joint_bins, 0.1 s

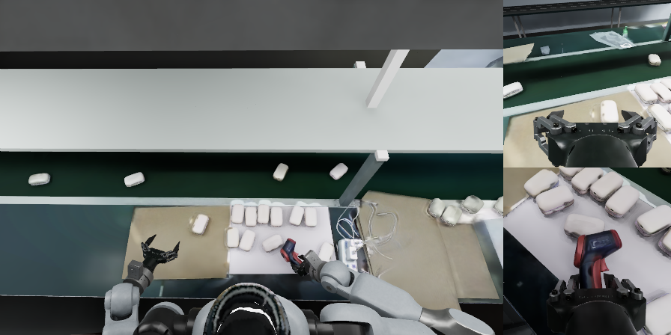R joints -74 13 -13 135 58 -40 18, 249 -177 62, 33 31 -89, 68 -73 -1, 43. L joints 128 -72 -74 -137 -27 30 30, 310 346 197, 81 -19 -55, -25 -97 -3, 102. Camera 35 -13 1306, 47 2 -88, 1 -100 -2

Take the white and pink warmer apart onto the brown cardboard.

185 130 74 127 134 128 129 0 128 128 128 128 128 128 128 255
